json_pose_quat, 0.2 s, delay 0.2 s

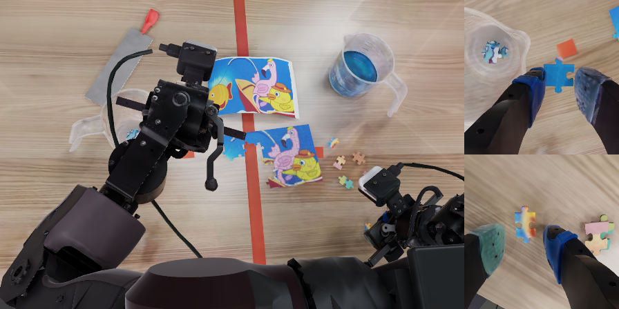R 154 -185 12, 16 14 -98, 62 -78 -1, 24. L 294 127 119, 32 -11 -94, -29 -96 2, 19. Camera 2 199 853, 31 -18 -93, -6 -98 17
{"right": {"position": [0.154, -0.185, 0.012], "rotation": [0.038, -0.939, -0.327, -0.099], "gripper": 0.024}, "left": {"position": [0.294, 0.127, 0.119], "rotation": [0.033, 0.975, -0.143, 0.170], "gripper": 0.019}}

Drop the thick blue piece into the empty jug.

{"right": {"position": [0.154, -0.184, 0.012], "rotation": [0.040, -0.938, -0.329, -0.101], "gripper": 0.016}, "left": {"position": [0.308, 0.188, 0.105], "rotation": [0.029, 0.975, -0.135, 0.174], "gripper": 0.016}}
